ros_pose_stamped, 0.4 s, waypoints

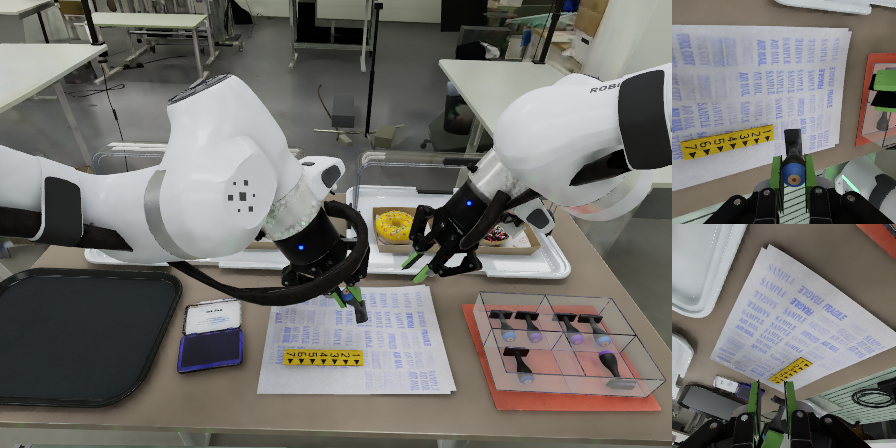R 372 -136 127, -7 51 -85, -83 -51 -23, 24. L 311 -26 134, 3 -46 -89, 9 -88 46, 23. Camera -65 3 573, 78 -1 -63, 1 -100 3
right_pose: {position: {x: 0.3723, y: -0.1355, z: 0.1274}, orientation: {x: -0.854, y: 0.445, z: 0.158, w: 0.219}}
right_gripper: {position: 0.0240}
left_pose: {position: {x: 0.3114, y: -0.0258, z: 0.1335}, orientation: {x: 0.970, y: 0.048, z: 0.002, w: 0.239}}
left_gripper: {position: 0.0226}

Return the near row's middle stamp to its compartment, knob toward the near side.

right_pose: {position: {x: 0.3673, y: -0.1356, z: 0.1674}, orientation: {x: -0.768, y: 0.559, z: 0.217, w: 0.226}}
right_gripper: {position: 0.0243}
left_pose: {position: {x: 0.3467, y: -0.0655, z: 0.1685}, orientation: {x: 0.928, y: 0.069, z: 0.004, w: 0.367}}
left_gripper: {position: 0.0000}
